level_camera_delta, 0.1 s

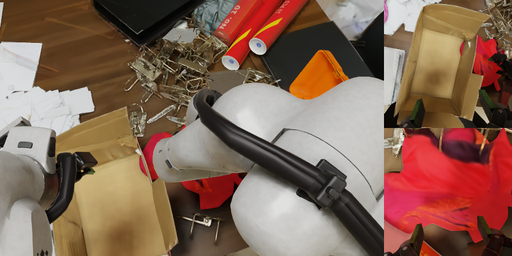R 17 952 401, -6 100 6, 95 7 -31, 87. L -236 668 221, 4 95 32, 74 -24 63, 88. Camera 1049, 0 89 46, 100 0 0

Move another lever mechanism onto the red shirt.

R496500533500502498501 L500500500500500500499
